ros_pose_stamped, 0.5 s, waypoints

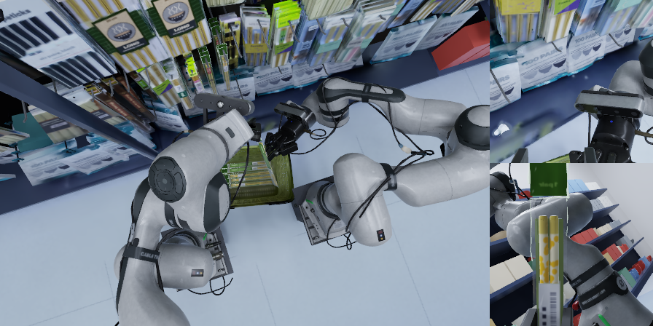R 213 -98 625, -47 85 23, 64 51 -57, 21. L 292 -39 842, 38 -49 -79, -55 -80 24, 42. Camera 98 29 1514, 13 -5 -99, -31 -95 1
right_pose: {position: {x: 0.2130, y: -0.0977, z: 0.6246}, orientation: {x: -0.465, y: -0.412, z: -0.167, w: 0.766}}
right_gripper: {position: 0.0212}
left_pose: {position: {x: 0.2921, y: -0.0393, z: 0.8418}, orientation: {x: 0.913, y: -0.243, z: 0.260, w: 0.198}}
left_gripper: {position: 0.0424}

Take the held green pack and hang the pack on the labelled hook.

right_pose: {position: {x: 0.2207, y: -0.1444, z: 0.6998}, orientation: {x: -0.373, y: -0.338, z: -0.208, w: 0.839}}
right_gripper: {position: 0.0003}
left_pose: {position: {x: 0.2640, y: -0.0912, z: 0.8339}, orientation: {x: 0.905, y: -0.245, z: 0.242, w: 0.249}}
left_gripper: {position: 0.0418}
